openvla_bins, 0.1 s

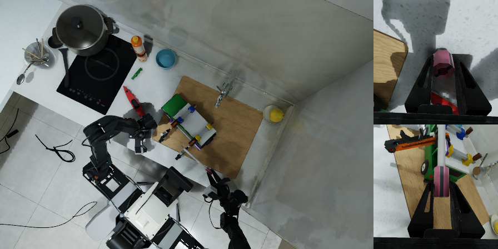R 110 221 1246, -44 -77 46, 65 -63 -43, 18. L -234 58 1440, 0 16 99, -100 -2 0, 24. Camera 1458, 1 -16 -99

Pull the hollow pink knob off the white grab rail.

128 128 128 128 128 128 0 128 128 129 128 128 128 0
